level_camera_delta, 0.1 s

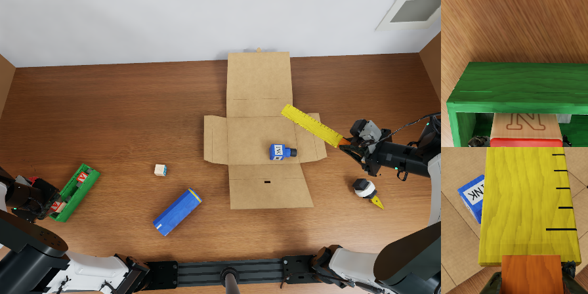R 323 605 246, -61 62 50, 62 -1 78, 20. L -487 735 112, 0 100 0, 47 0 88, 30. Camera 797, -1 93 37, 100 1 0

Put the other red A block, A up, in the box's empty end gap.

R500500500500500500496 L501508500500500500495
